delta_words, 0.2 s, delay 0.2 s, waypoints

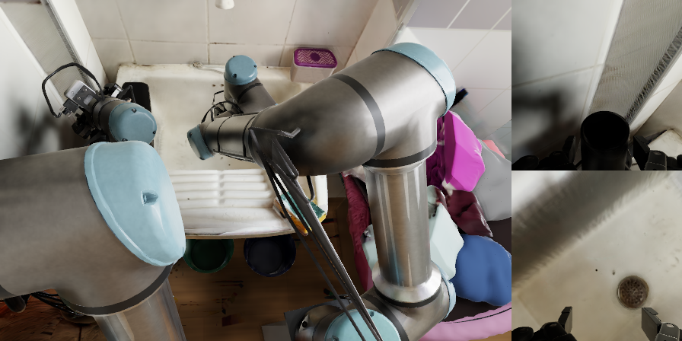R 34 969 543, 0 100 1, -81 0 59, 75. L -323 768 489, -54 65 53, 54 -22 81, 64. Camera 862, 9 91 40, 99 -10 0

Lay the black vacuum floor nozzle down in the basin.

R right 60 up 140 near 90 cw 38 open 2 L left 2 down 2 tipaway 0 close 4
